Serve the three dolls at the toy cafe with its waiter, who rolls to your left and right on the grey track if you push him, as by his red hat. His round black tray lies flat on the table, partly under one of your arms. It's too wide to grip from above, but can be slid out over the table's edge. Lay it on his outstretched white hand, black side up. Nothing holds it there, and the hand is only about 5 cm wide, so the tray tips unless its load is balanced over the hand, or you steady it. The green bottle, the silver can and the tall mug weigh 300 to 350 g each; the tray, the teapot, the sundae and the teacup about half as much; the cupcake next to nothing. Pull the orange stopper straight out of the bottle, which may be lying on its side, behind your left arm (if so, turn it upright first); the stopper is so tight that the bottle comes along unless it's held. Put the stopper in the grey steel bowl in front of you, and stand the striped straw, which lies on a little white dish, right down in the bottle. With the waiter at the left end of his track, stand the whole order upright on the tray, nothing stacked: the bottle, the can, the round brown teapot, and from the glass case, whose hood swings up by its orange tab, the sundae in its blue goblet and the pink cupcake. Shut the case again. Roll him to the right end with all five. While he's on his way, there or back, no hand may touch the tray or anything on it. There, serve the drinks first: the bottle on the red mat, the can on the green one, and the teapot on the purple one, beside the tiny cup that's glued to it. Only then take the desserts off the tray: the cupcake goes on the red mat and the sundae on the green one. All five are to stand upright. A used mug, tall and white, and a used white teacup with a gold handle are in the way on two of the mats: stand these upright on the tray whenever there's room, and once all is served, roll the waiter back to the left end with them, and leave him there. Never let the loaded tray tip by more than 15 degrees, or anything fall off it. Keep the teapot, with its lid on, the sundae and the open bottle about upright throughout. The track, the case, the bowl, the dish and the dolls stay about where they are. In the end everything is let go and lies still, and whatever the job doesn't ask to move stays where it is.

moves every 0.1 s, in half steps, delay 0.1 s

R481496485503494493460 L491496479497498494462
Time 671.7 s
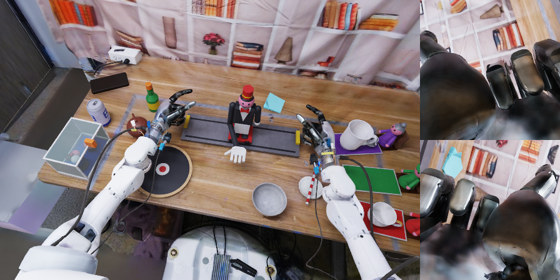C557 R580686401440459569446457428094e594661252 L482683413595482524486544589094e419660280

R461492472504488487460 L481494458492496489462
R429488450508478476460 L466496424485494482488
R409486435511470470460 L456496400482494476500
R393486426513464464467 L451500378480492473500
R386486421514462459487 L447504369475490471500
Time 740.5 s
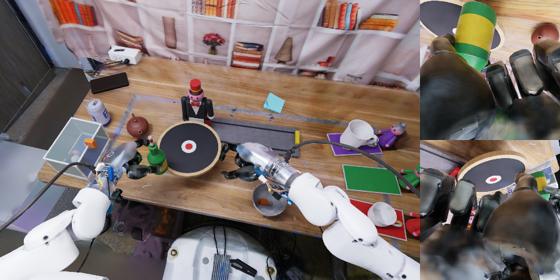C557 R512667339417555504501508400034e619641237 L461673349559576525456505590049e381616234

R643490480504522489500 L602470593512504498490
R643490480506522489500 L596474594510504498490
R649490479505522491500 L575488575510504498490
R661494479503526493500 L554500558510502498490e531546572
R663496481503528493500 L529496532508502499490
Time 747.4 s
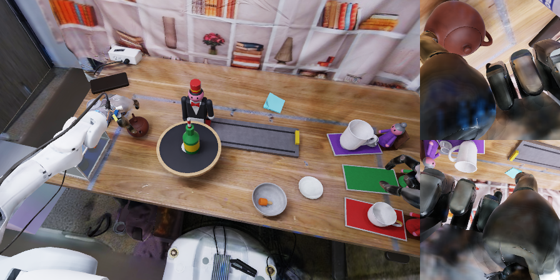C557 R612656327444563553451526417034e607622180 L423705407499599514491486599091e387626281

L502534498
L500524500
L500518500
L502516500
L502516500
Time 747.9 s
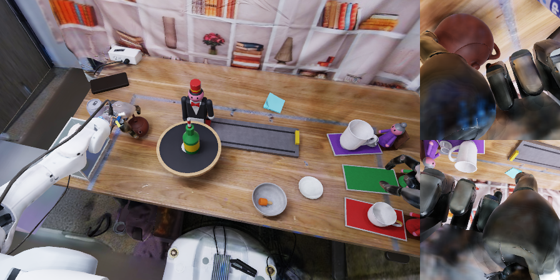C557 R612656327444563553451526417034e607622180 L423711406499599514491486599091e389630281

L500516500
L500516500
L500512500
L502506500
hold
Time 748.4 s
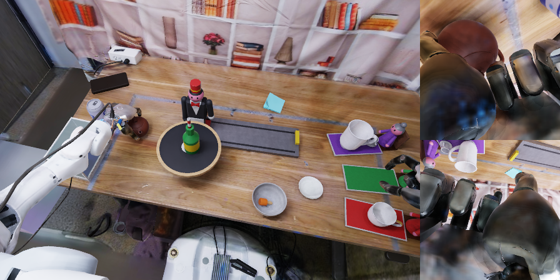C557 R612656327444563553451526417034e607622180 L423715406499599513491487599091e390632282

hold
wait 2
L500500500502500500460
L500500500502500500460
L500502500500500500460
L500500500500500500460
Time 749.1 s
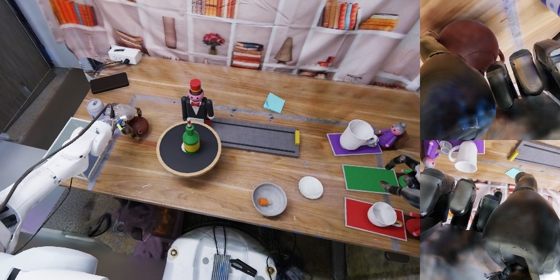C557 R612656327444563553451526417034e607622180 L423715407499599514491486599087e390632281

L500500500500500500460
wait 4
L500480500
L500460500
L504426501502504500490
L510404500502506500490
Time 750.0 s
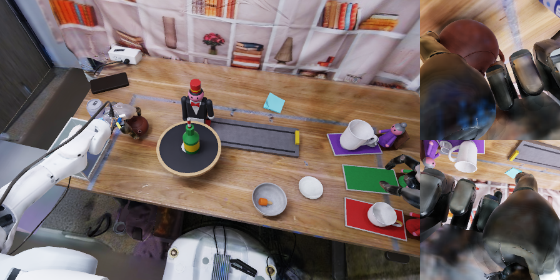C557 R612656327444563553451526417034e607622180 L424711405500599513492487599087e389629281

L533396493502520502490
L554400483502534502490
L569406475502542500490e485460492
L571410473502544500490e493478495
L577420472504546499490
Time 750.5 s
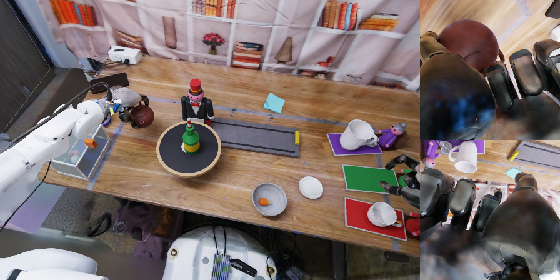C557 R612656327444563553451526417034e607622180 L436689401503599512516487598087e384617280

L577428474504548499490
L579444474502550500490
L579456477502550500490e527538542
L578470480502546498490e534544547
L576470484503542495490
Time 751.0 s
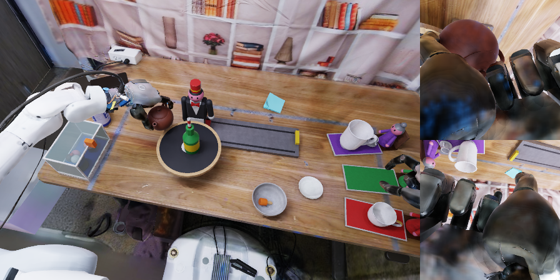C557 R612656327444563553451526417034e607622180 L456678391507599509557488581087e386618286

L550488494504526497490
L528510500502514498490
L510512500
L506502501
L503492506
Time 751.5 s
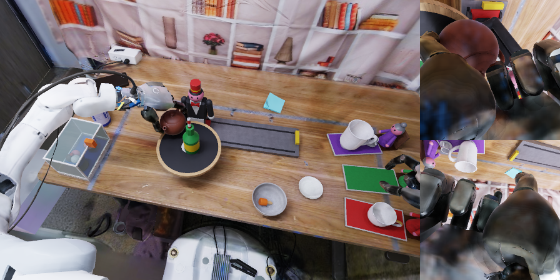C557 R612656327444563553451526417034e607622180 L465679388510599508570487570087e391623293

L501494504
L501494504
L501494504
L502494502
hold
hold
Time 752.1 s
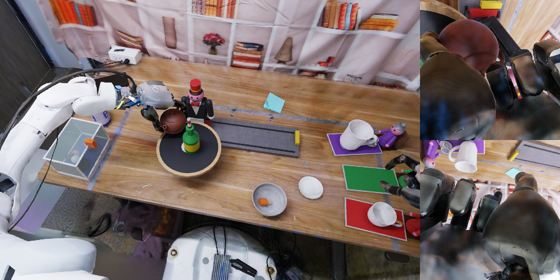C557 R612656327444563553451526417034e607622180 L465678388510599509570486570087e391623293

hold
hold
L498508500
L498514500
L498520498
L499520496
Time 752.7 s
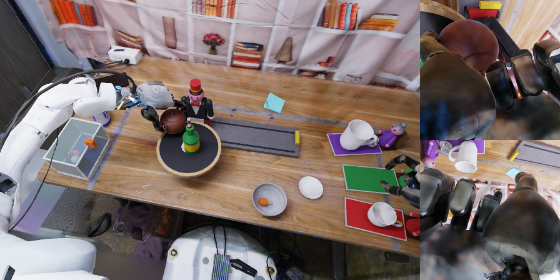C557 R612656327444563553451526417034e607622180 L465679389510599510570486570087e392623293

L499520496
L499520496
L499516496
L499510496
L502506498
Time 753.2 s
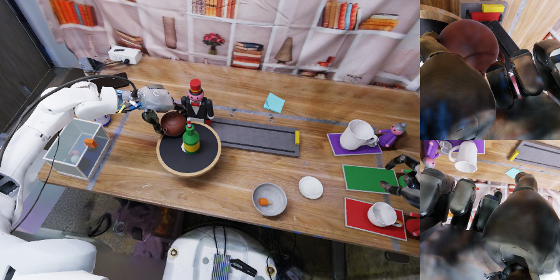C557 R612656327444563553451526417034e607622180 L464682389510599509570486570087e392625293

L502504498
L500504498
hold
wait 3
L500500500502500502514
L500500500502500502511
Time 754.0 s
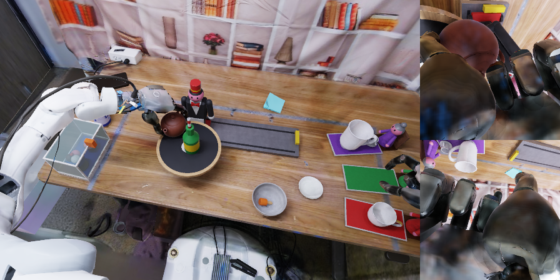C557 R612656327444563553451526417034e607622180 L464683388510599509570486570087e392625293

L500500500500500500511
hold
hold
hold
hold
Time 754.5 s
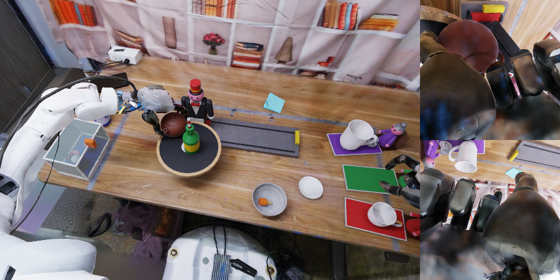C557 R612656327444563553451526417034e607622180 L464683388510599510570486570091e391624292

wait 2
L500478500
L500456500
L479430497505494507500
L460416492508488515500
L428422477511482529500
L405434464514476538500e450400415
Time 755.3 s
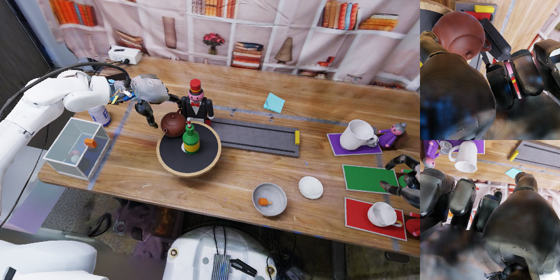C557 R612656327444563553451526417034e607622180 L459669388503599513566488574091e387617287

L390456454515472546500e466472402
L382470446516468548500e481546402
L364496444518462550500e490582394
L358518447520460550500e497584393
L391554448514468538500
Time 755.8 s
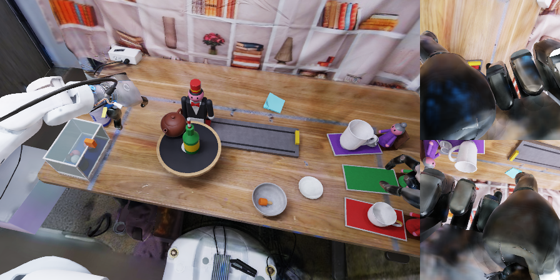C557 R612656327444563553451526417034e607622180 L434662381465591521550499586091e380615270

L416580456511474533500
L427588459508478527500
L437590457506482523500
L453574471502488516500
L467562481497494507500
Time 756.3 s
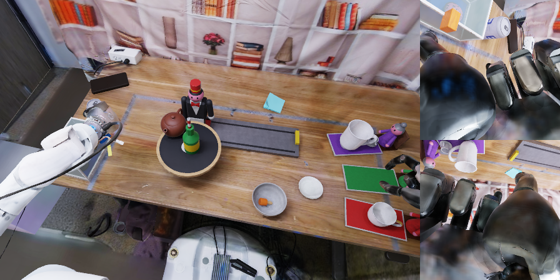C557 R612656327444563553451526417034e607622180 L408678372432571520526499596091e382628251

L480532491
L489514494
L498504498
hold
hold
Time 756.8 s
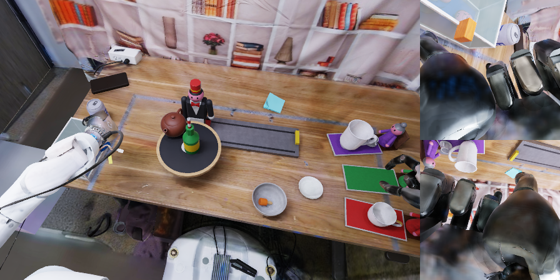C557 R612656327444563553451526417034e607622180 L405684371431570518525500597091e383629249

L498502500500498500460
L498502500500498500460
L500500500500500500473
L500498500500500500490
hold
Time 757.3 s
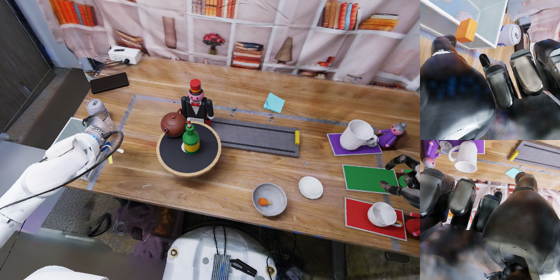C557 R612656327444563553451526417034e607622180 L404684371431570517524500597043e383629249

hold
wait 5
L495510497
L489520492502498502500
L491518491
L491520493
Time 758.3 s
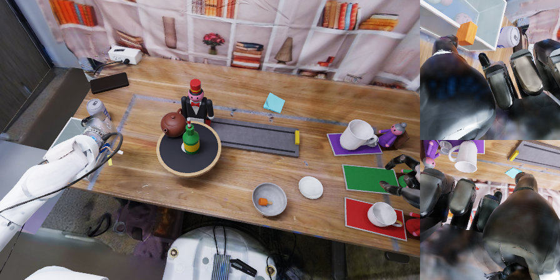C557 R612656327444563553451526417034e607622180 L403685370430569518524499597040e383629248

L488516500
L484516500
L486516500
L488516500
L488516500
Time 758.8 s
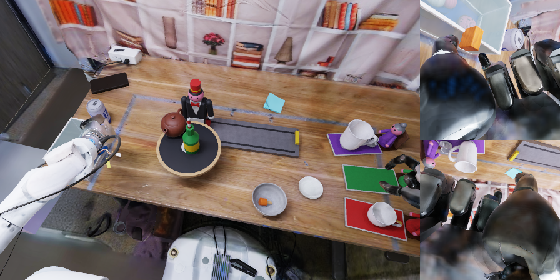C557 R612656327444563553451526417034e607622180 L401688370430569518524499597040e384630247

L488514500
L492508499
L496506499
L498504498
L498504498
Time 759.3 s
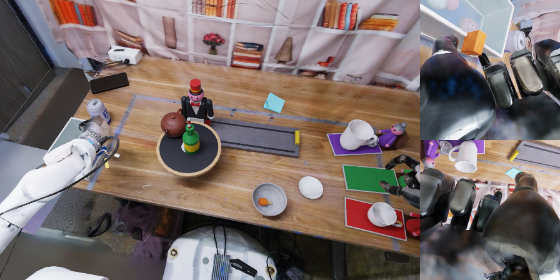C557 R612656327444563553451526417034e607622180 L399690371430569517523499597040e384630247

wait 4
L500500500498500500472
L500500500498500500472
L500498500500500500490
hold
hold
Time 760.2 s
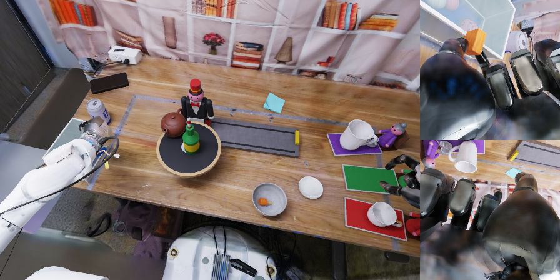C557 R612656327444563553451526417034e607622180 L399690370430569517523500597015e384630247

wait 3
L488486504
L479474507500500498500
L465464511500500498500
L456458515
L448456516502498500500
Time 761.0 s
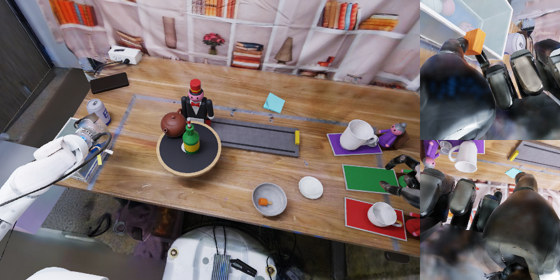C557 R612656327444563553451526417034e607622180 L396687371432572516524501597015e383628247

L442456517502498498500
L432458519
L426460518502498500500
L424466518500496498500
L422472516500496498500
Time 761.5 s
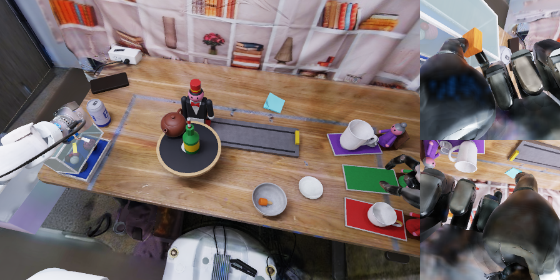C557 R612656327444563553451526417034e607622180 L384678374435574517525500597015e381624247

L416478517500496498500
L416486517
L417494515500496498500
L419502515497496496500
L421510512497496496500
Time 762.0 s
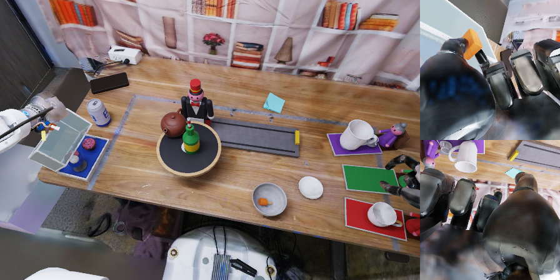C557 R612656327444563553451526417034e607622180 L367674379437576517525499597015e379619251

L425516512497498496500
L433524509
L438528508495498497500
L446532506495498497500
L450536504495498497500
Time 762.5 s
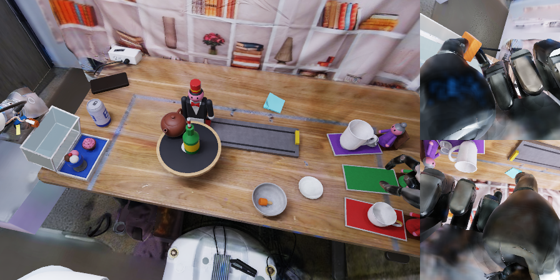C557 R612656327444563553451526417034e607622180 L351675384439578516524498597015e378615258

L458536503
L464536502495500497500
L481530497e505512519
L497522492e505518507
L503516493
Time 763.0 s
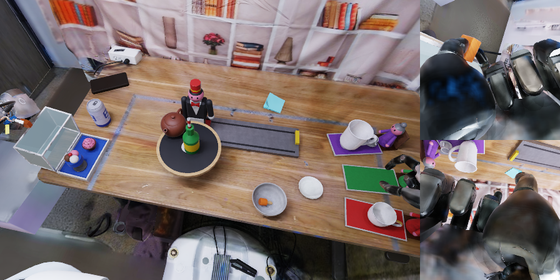C557 R612656327444563553451526417034e607622180 L342679386440578516524498597015e379613264

L505516491
L505516491
L505516491
L505514491
L505514491
L505516491
L505516491
L505514491
L505514491
L505514491
L517498489498500498540
L530482485498500498540
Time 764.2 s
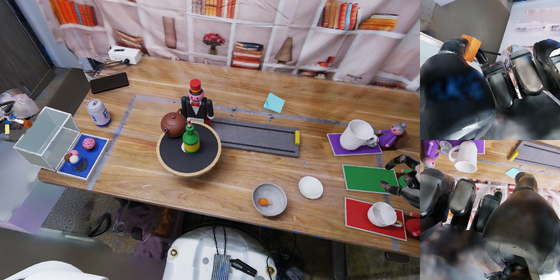C557 R612656327444563553451526417034e607622180 L342680385440579515523499597023e379614264

L552458480504512497532
L567438477509524495517
L585456458513536492507
L595474449517542489500
L595518445514542488500
